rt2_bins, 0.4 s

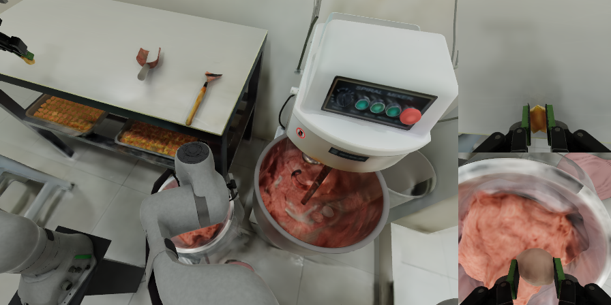R 234 101 621, -7 3 -100, -86 -51 4, 44. L 533 791 889, 41 -1 -91, 1 -100 1, 21. Camera 40 -43 1353, 51 12 -85, 24 -97 0

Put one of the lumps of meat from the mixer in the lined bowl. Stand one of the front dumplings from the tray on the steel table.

0 127 129 115 129 128 128 127 129 128 113 128 128 128 193
